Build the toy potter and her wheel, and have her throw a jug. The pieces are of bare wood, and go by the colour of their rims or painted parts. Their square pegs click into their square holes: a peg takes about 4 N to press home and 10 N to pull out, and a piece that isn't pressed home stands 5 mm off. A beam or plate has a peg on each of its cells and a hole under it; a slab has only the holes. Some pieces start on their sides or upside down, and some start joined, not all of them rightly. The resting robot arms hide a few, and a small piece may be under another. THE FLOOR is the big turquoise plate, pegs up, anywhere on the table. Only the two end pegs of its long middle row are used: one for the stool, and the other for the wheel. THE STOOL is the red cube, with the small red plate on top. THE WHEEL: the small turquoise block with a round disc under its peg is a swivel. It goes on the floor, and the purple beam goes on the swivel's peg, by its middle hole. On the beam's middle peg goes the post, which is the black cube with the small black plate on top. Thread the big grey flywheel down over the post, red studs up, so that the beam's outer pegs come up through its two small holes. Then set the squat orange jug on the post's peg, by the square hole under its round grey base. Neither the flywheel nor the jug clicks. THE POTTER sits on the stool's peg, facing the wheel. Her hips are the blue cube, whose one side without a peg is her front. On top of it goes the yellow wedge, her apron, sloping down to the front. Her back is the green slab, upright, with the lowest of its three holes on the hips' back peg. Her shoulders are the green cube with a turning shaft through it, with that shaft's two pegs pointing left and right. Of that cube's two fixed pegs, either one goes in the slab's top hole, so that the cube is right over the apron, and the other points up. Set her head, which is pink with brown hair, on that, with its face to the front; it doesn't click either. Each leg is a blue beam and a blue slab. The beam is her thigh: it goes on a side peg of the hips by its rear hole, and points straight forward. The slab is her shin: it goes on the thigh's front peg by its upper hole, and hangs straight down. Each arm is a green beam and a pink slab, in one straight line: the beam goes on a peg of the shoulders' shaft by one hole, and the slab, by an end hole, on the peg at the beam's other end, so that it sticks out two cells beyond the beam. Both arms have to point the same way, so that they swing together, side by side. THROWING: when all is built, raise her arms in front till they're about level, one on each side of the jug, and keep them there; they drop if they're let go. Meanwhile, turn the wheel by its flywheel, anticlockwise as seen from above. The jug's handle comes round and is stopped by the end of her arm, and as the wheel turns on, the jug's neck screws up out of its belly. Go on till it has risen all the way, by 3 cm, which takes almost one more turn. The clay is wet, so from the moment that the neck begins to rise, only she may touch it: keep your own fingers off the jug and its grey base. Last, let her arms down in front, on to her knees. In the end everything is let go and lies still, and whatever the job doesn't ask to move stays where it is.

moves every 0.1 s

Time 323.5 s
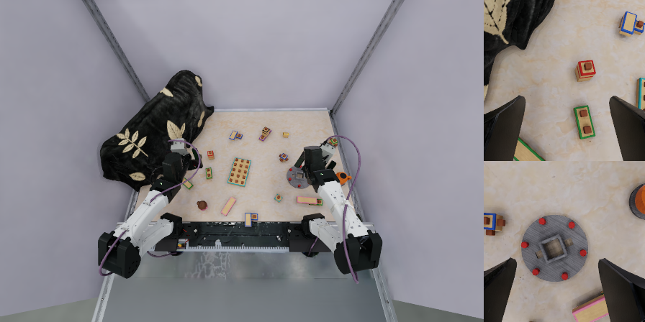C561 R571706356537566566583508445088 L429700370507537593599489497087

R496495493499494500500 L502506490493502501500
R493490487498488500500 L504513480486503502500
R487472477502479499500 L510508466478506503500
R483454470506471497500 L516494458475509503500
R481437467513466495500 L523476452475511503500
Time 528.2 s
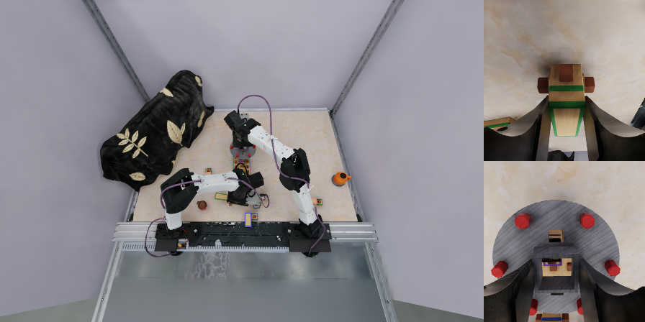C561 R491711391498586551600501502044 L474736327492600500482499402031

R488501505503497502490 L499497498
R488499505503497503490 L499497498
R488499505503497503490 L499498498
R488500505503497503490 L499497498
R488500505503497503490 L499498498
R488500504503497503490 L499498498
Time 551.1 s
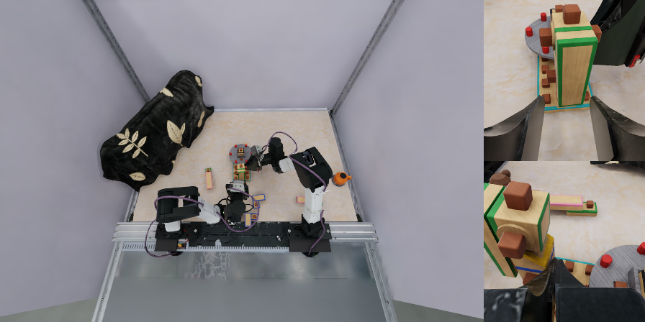C561 R487721362402507479479499598001 L486718345510506599599496490047

R500501500500500500505 L508511492500509499500
R500501500500500500505 L506511492500508500500
R500501500500500500505 L507506493500506500500
R500501500500500500505 L505504495500504500460
R500501499500500500505 L504504497500503501460
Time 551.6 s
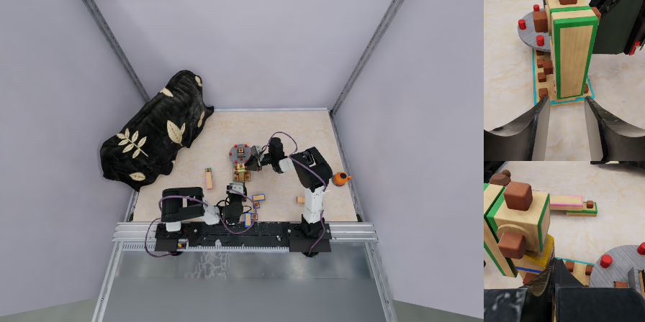C561 R487721362402507479479499598001 L486722344515506599599497485021

R500501500500500500505 L502505498500503502470
R500501500500500500505 L501505499500502503500
R500501500500500500505 L502503500500502502500
R500501500500500500505 L503501500
R500501500500500500505 L503501500
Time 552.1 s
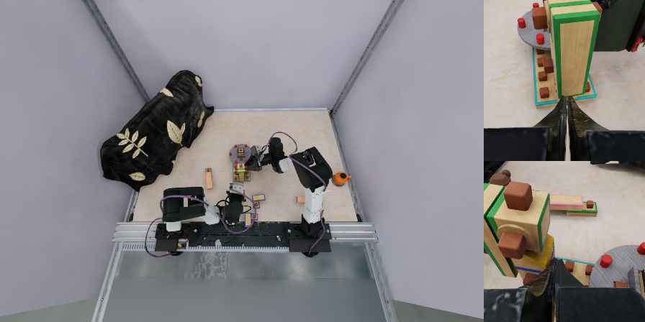C561 R487721362402507479479499598001 L486723345515507599599499485001

R500501500500500500505 L504501498
R499501500500500500505 L504501497
R500501500500500500505 L504501497
R500501500500500500505 L504500497
R500501500500500500505 L504500497
R500501500500500500505 L504500497
R500501500500500500505 L504500497
R500501500500500500505 L504500497
R500501500500500500505 L504500498
R500501499500500499505 L503500498
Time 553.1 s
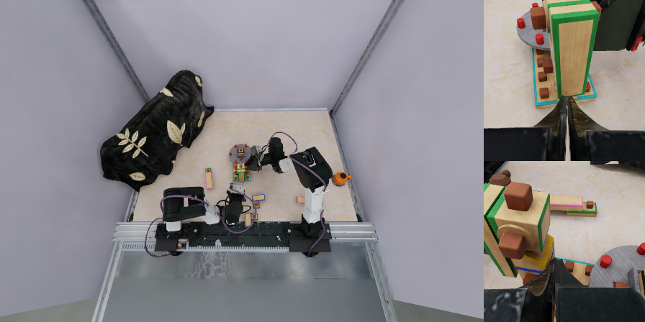C561 R487721362402507479479498598001 L486723345516507598599499484001

R500501500500500499505 L502500499
R500501500499500499505 L502500499
R500501500499500499505
R499500500499500500505
R499500500500500500505
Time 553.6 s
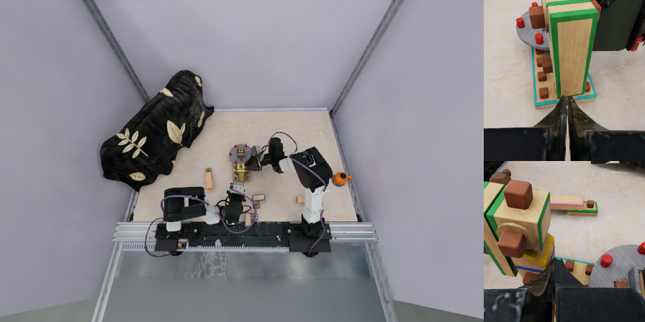C561 R487721362402507479479498598001 L486723345516507598599499484001

R499500500500500500505
R500500500500500500505
R500501500500500499505
R499501500500500499505
R499501500499500499505
R499500500499500500505
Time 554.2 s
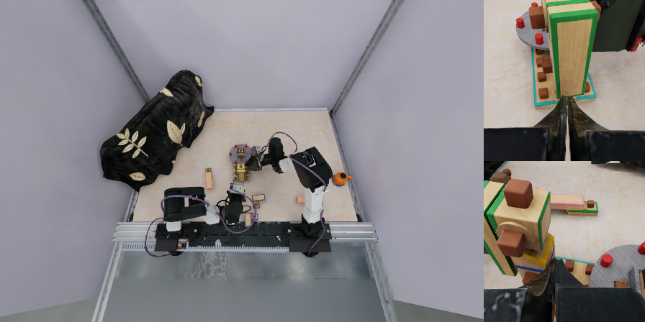C561 R487721361403507479479498598001 L486723345516507598599499484001

R499500500499500500505
R499500500500500500505
R499500501500500499505
R500500501500501499505
R499501500499501499505
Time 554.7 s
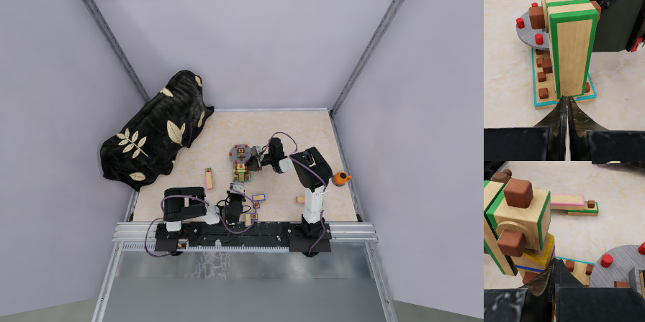C561 R487721361403507479478498598001 L486723345516507598599499484001

R499500501499501499505 L501499500
R499501500498501499505 L502499501500501500500
R498502500498501499505 L502499501
R498503500497501499505 L502499502499501500500
R498505500497501498505 L502499503
R498506500496501498505 L502499504498501500500
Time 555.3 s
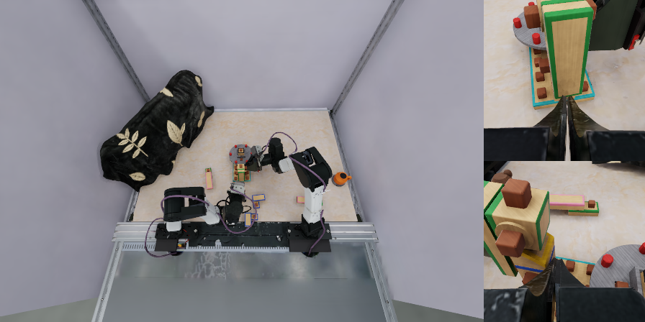C561 R487721361403507479478500598001 L487723344518508598598500482001

R497507499496501498505 L502498505
R497508499495501498505 L502497505
R497508499495502497500 L503494505
R497507499495502498500 L502493506499499497500
R497505499496502498500 L501492506499499497500
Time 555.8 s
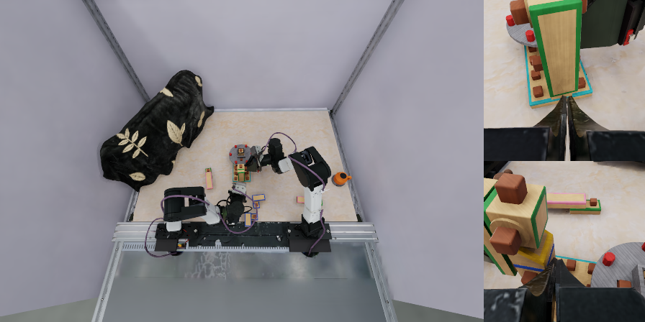C561 R487722361403506478478502598001 L488725344521510597598503479001

R498506493494499498500 L499491507499498496500
R499506487492497497500 L497490508500497496500
R500507477488493497500 L495488512501495495500
R500507470485491497500 L493488514501494495500
R501506468485490498500 L492487514501493495500
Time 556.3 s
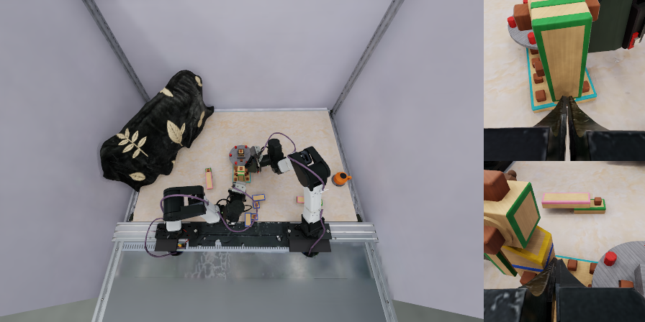C561 R487723360403506477477505597001 L487725345520510597598504480001

R501506464484488498500 L491486516501492494500
R501507461483487498500 L489485517502491494500
R500508458482486497505 L488484519502490494500
R500508455481485497505 L486484520502489494500
R500508454480485497505 L486484521502489494505
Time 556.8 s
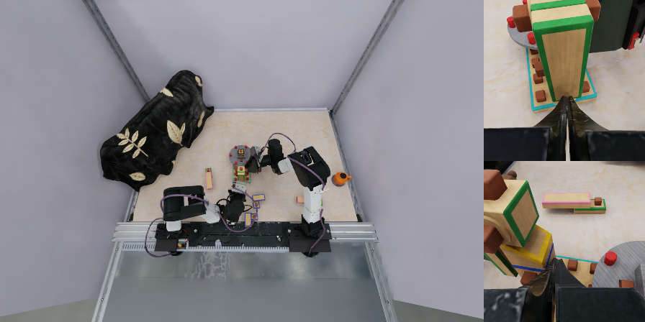C561 R487723360403506477478505597001 L487725345520510597598504479001

R500508452480484497505 L485483522502489494505
R500508449479483497505 L484483523502488493500
R500508447478482497505 L483483524502487493500
R501508446477482497505 L484483523503488493500
R501508446477481497505 L484483523503488493500
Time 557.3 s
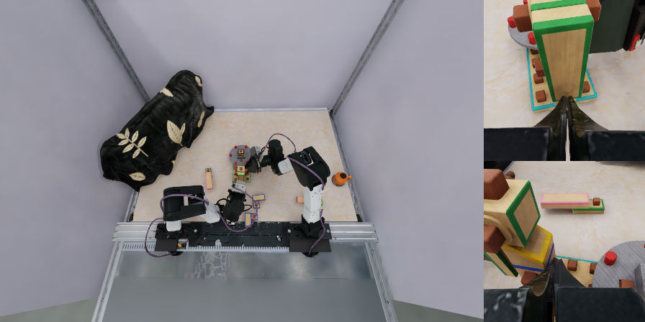C561 R487723360402506479479505598000 L487725346520510597598504480001

R501508446477481497505 L484483523503488493500
R501508446478481497505 L484483522502488493500
R501508447478480497505 L485484520502488494500
R501508447479480497505 L485484519502489494500
R501508447478480496505 L485484520502489494500
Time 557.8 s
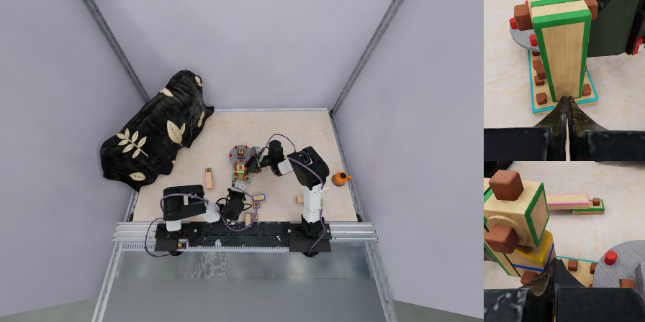C561 R486723360402505479479506598000 L487725346519510598598504480001

R501508447479480496505 L485484520502488494500
R501508447479480496505 L486484520502488494500
R500507454482483497505 L487485518502490494500
R499505461486485498505 L488487516502491495500
R499502473491490499505 L491490511501493496500
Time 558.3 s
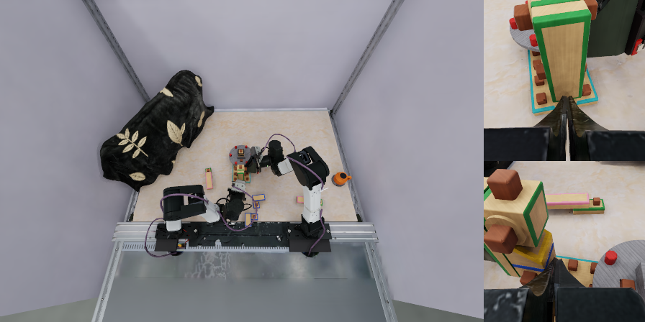C561 R486723360402505479479506598000 L487725346519510598598504480001

R499501485495495500505 L494493507501496498500
R500501490497497500505 L496496503501497499500
R501501495498498500505 L498498500500499499500
R504502498498501498505 L498496497
R506504502500503497505 L498495493500499498500
R512504504501505496505 L492495487500497498500
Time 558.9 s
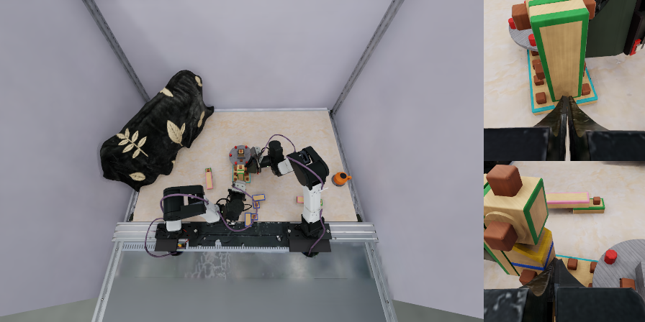C561 R487724360402506479479506598000 L487725345520510597598504480001

R518503507502507496505 L486495480500495498500
R526500507502507496505 L481496473500495500500
R530500506501507496505 L477497469500495502500
R534500506499506497505 L479502469497498505540
R535499504498504497505 L481505471494501507540
